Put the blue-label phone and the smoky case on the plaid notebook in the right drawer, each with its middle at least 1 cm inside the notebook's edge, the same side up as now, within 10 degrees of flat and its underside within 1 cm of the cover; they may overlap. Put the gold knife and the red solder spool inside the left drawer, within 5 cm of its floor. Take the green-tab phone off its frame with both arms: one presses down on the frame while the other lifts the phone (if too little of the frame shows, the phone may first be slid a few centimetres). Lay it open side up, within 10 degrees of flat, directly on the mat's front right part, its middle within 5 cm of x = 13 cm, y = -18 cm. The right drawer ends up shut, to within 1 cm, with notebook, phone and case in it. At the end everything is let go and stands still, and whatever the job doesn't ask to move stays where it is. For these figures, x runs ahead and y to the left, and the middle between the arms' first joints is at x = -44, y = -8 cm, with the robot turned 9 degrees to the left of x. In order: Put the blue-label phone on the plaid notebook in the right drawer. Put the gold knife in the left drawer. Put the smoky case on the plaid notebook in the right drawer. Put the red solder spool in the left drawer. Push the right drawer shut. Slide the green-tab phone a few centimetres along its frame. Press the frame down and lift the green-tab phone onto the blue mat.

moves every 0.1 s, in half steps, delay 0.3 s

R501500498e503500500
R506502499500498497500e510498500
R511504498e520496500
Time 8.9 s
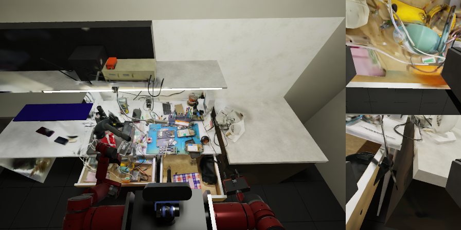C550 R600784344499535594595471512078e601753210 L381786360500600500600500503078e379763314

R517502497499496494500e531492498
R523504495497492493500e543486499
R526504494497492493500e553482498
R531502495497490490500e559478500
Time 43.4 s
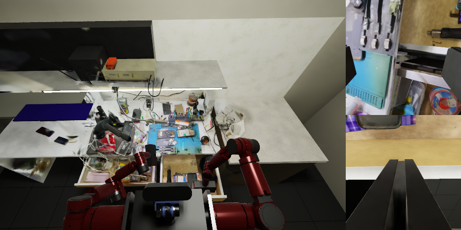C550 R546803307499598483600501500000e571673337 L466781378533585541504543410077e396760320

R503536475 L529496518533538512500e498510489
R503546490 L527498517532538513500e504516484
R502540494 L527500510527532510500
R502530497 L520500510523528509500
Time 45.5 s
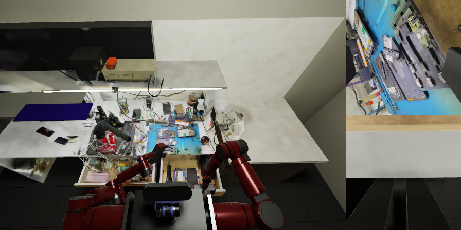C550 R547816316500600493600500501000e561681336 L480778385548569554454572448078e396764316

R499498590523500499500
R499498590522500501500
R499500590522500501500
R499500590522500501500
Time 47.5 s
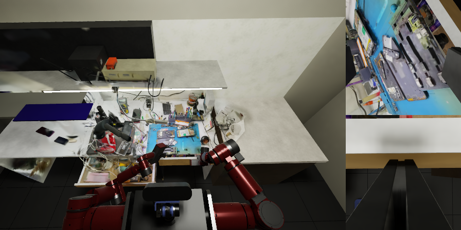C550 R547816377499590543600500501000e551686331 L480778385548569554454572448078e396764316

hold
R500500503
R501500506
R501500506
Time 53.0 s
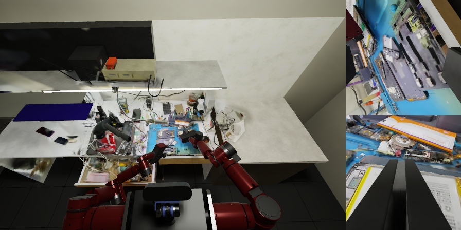C550 R520791439472552581594500533000e555707335 L480778385548569554454572448078e396764316

R503502495
R502500497
R502500497
R503500495
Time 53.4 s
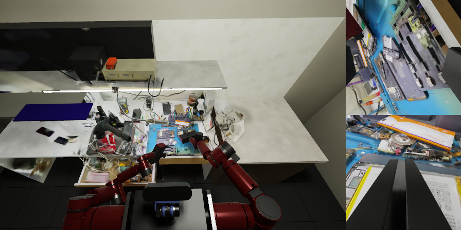C550 R520791438472552581594500533000e554707334 L480778385548569554454572448078e396764316

R502500494
hold
hold
hold
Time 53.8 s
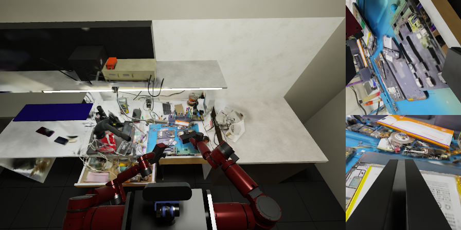C550 R521791437472552581594500533000e553706334 L480778385548569554454572448078e396764316

hold
R500502500
hold
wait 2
R500494500
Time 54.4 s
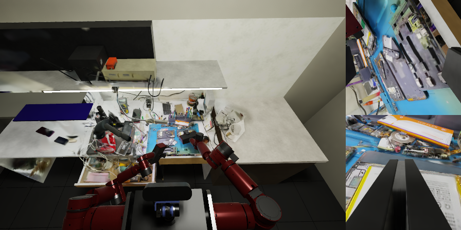C550 R521791437472552581594500533000e553706333 L480778385548569554454572448078e396764316

R500488500
R486490517 Le525514479
R472496532 Le531516473
R469502532 L505502496
R490504525498504506500
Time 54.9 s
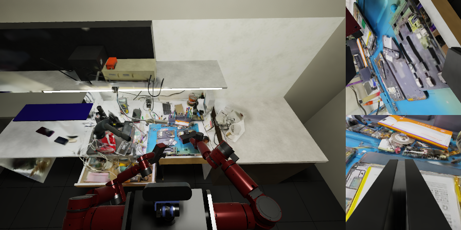C550 R518790438472553580594498534000e555707335 L479778385548569554453572449078e397764315

R485504521498504506500
R487502518 Le534514473
R496518509497504505500 Le537514470
R495518511 L504500498
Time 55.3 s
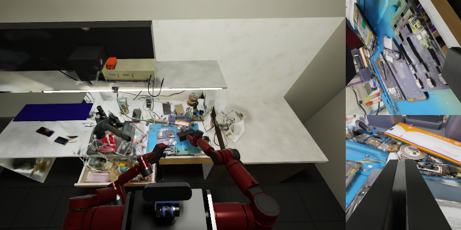C550 R513789445472552581594499534000e563715340 L479779385548569554453572449078e401766312

R496522502
R498518496
R499508494 Le527508480
R500502490 Le528508478
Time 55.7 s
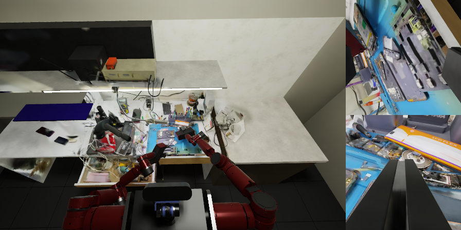C550 R512792446472552581594500533000e563720340 L480778385548569554454572448078e404767310

R502496484
R502494480
R504494481502498494500
R501494478503496495500
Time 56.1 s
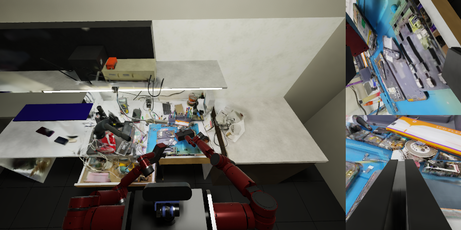C550 R512794443472552580595502532000e561718339 L480778385548569554454572448078e406768308

R500494476 Le520504485
R502494477502498494500 Le522504484
R497492480
R496494482
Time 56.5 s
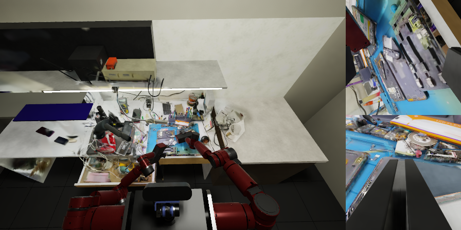C550 R513794437472552581595501532000e555712335 L480778385548569554454572449078e407768307

R497480493500498500514
R495466507500498500511
R518468520492518519540 L511500508
R536476526482532536540 L523498516e523490502
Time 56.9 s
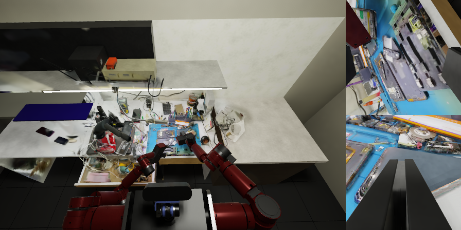C550 R512792435472553580594500533008e551708333 L480778385548569554454572448078e409768306

R545480530477538543540 L548494537502502497500e532476518
R553482533476542547529 L573494552503504495500
R553484533476542547512 L582492561505504496500
R551484532475542546500 L587490565505506496500
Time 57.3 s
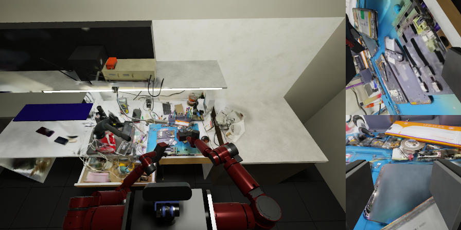C550 R519786440476557579596528509070e562702339 L488779391550568554454573450078e415763309

R549484531475542546500 L574494555505504496500e523438551
R551486529475542546500 L561498546504502498500e515442545
R540496524482534536500 L539518538503502500500
R529506518487524525500 L532528528504502498500
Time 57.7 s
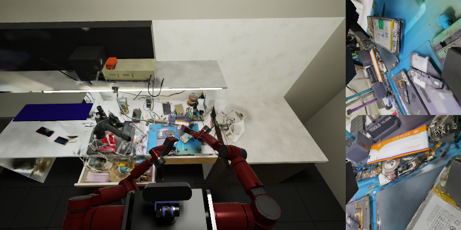C550 R529782446479564574577557472077e574702345 L505778403554564554455577454078e421753317

R514518508493512513500 L522530518
R506528502 L515526510501500498500e500480514
R500520500 L510516507e494486515
R498510499 L500512507
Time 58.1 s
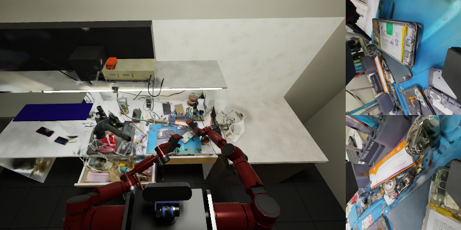C550 R534783449480567572562565456077e579705346 L510783409555563555456578456078e424746322

L502504501
hold
hold
hold
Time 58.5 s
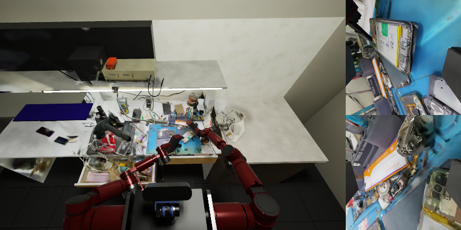C550 R534786450480567572562565456077e578708346 L512785410555562556456579456078e424744323

R496502495
R491500491
R491500491
R491500491
R491500491
R490500493
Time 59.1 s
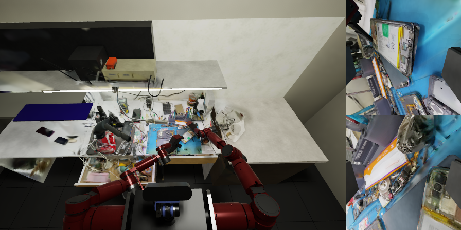C550 R533786448480567572562566456077e578707346 L512786410555562556456579456078e424744323

R492500494
R495500494
R495500494
R493500495
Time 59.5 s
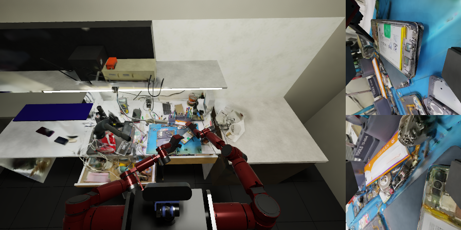C550 R531786447480567572562565456077e577705346 L512786410555562556456579456078e424744323

R495502497
R495502497
R495500497
R496500495
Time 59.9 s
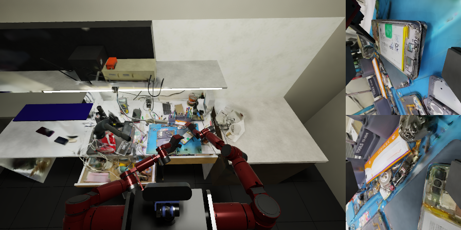C550 R530786446480567572562565457077e576704346 L512786410555562556456579456078e424744323

R496500495
R497500498
R497500498
R495502497
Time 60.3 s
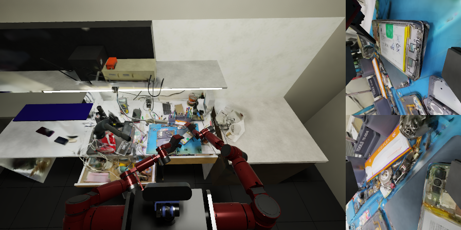C550 R530786445480567572562565456077e576704345 L512786410555562556456579456078e424744323

R495502497
R496500495
R496500495
R495500497
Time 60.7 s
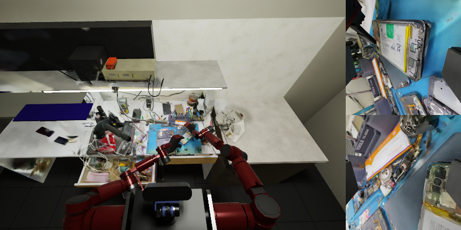C550 R529786445480567572562565457077e575704345 L512786410555562556456579456078e424744323

R497500498
hold
hold
hold
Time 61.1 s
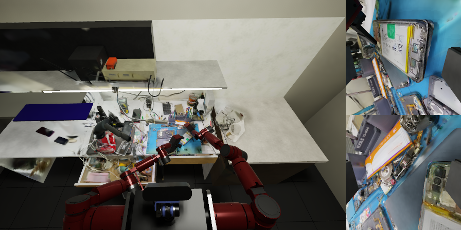C550 R528786444480567572562565456077e575703345 L512786410555562556456579456078e424744323

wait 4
R498502499
R497502498
R496500495
R496500495
R495500497
R495500497
R498500496
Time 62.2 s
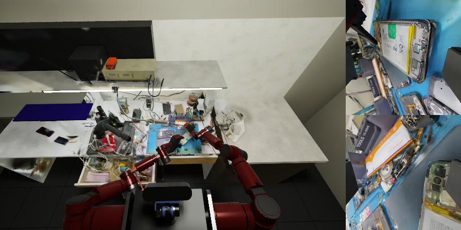C550 R528786443480567572562565456077e574702345 L512786410555562556456579456078e424744323

R498500496
hold
hold
hold
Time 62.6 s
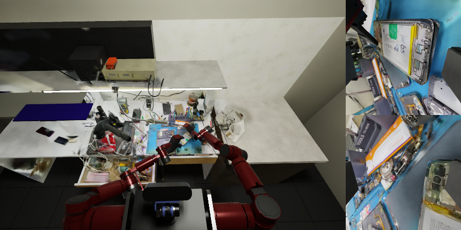C550 R527786443480567572562565456077e574702345 L512786410555562556456579456078e424744323

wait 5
L502504501
L503508502
L507512505
L510516507
L511512508
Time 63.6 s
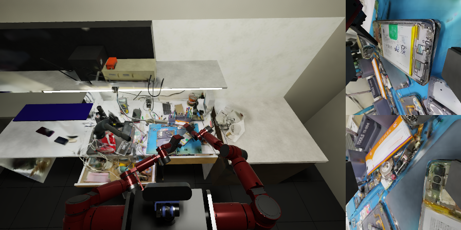C550 R527786443480567572562565456077e574702345 L512787410555562556456579456078e425743323

L510506510501500498500
L509500509
L507500507501498498500
L507496507502500497500
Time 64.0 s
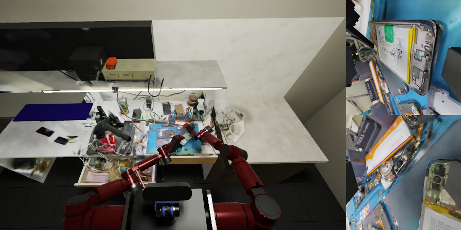C550 R527786443480567572562565456077e574702345 L514789412556561556457579457078e427740324

L507494505504500498500e499488509
L504494505
L499500504
hold
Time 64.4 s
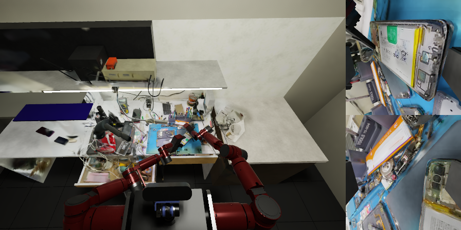C550 R527786443480567572562565457077e574702345 L516789413557559557459581458079e429737325

hold
hold
hold
L500500500
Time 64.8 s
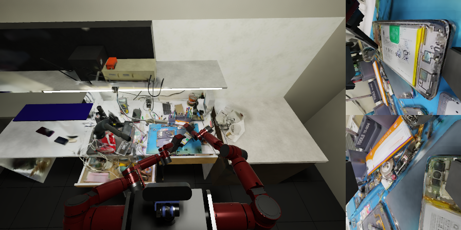C550 R527786443480567572562565457077e574702345 L516789414556559558458580458079e429736325

L500502500
L500504500497500500500
L502506501
L505502503
L505500506
L500500500
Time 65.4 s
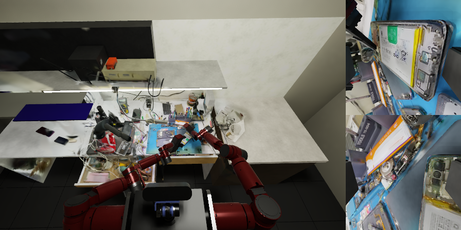C550 R527786443480567572562565457077e574702345 L516790414556560557458580457079e430734325

L500500500
L497492500
L497494500
Le494508501
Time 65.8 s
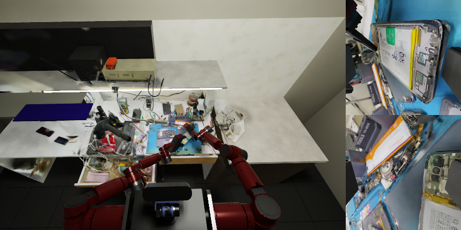C550 R527786443480567572562565456077e574702345 L517790414557560557458580457078e431732326

hold
hold
hold
R500496500 L497500498
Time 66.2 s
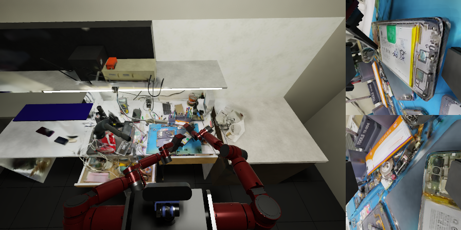C550 R527786443480567572562565456077e574702345 L517789414556560557458580457078e430733326

R500494500 L495498497
R505490506 L490500493
R511486513 L485500490
R519492526 L485504490499500502500
R527502534 L487504491
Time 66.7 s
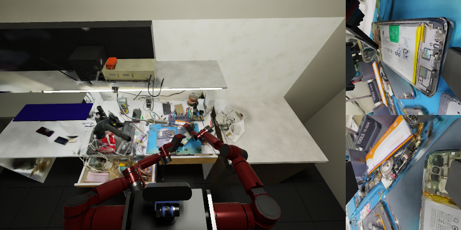C550 R527784443480567571562565456077e575702345 L515788413556560557458580457078e428737325

R519512518 L490500493499502502500
R505514503 L492502497
R500508500
hold
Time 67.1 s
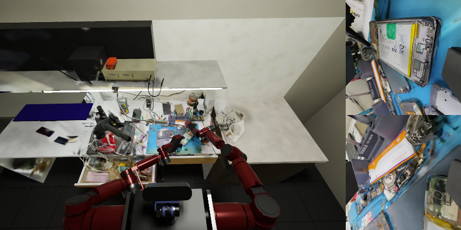C550 R531785448480567571562565456077e576705346 L513789411556561556457579457078e424741325

hold
hold
hold
hold
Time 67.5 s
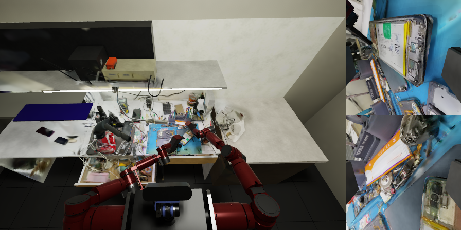C550 R531786448480567571562565456077e577707346 L513788411556561556457579457078e424742325

R502502501
hold
hold
hold
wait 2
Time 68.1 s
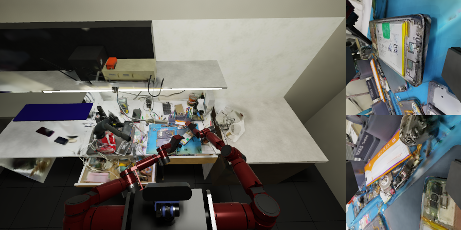C550 R531786448480567572562565456077e576707346 L513788411556561556457579457078e423742325

R498502499
R497502498
R495500497
R496500495
R496502495
R497500498
R495500497
R496502495
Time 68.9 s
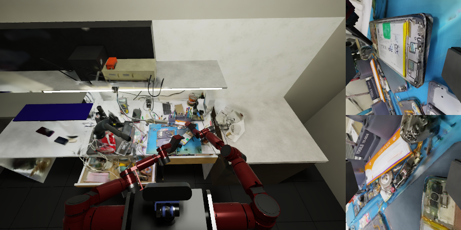C550 R530786447480567572562566456077e576706346 L513788411556561556457579457078e423742325

R496502495
R496500495
R497500498
hold
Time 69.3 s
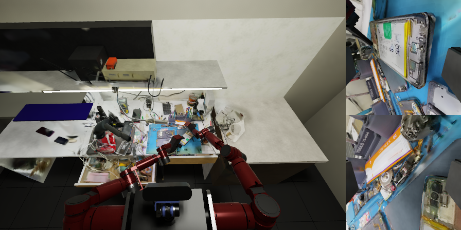C550 R530786447480567572562566457077e576706345 L513788411556561556457579457078e423742325

R498502499
hold
hold
hold
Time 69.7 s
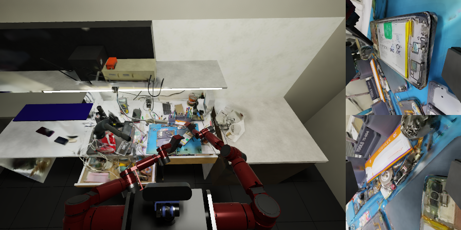C550 R530786446480567572562565457077e576705345 L513788411556561556457579457078e424741325

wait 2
L502500501
L503500502
L508500503
R500502500 L511502505500498500500
L510502507
L510500507
L509498509
